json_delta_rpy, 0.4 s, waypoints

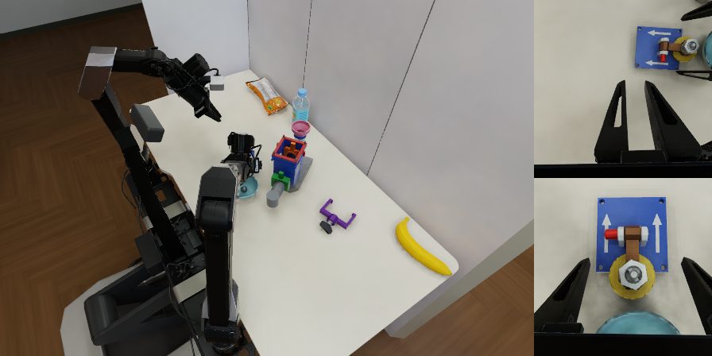R 293 81 48, 37 63 -68, 87 -50 1, 93. L 274 205 172, 52 -25 -82, -43 -90 0, 20. Camera -15 -563 831, 34 54 -77, 85 -53 0

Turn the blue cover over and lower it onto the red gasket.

{"right": {"position": {"x": 7.9, "y": 17.6, "z": -20.2}, "rotation": {"roll": 2.6, "pitch": -1.5, "yaw": -0.2}, "grip": 0.96}, "left": {"position": {"x": 0.1, "y": 0.2, "z": 0.0}, "rotation": {"roll": 0.0, "pitch": 0.0, "yaw": 0.1}, "grip": 0.22}}
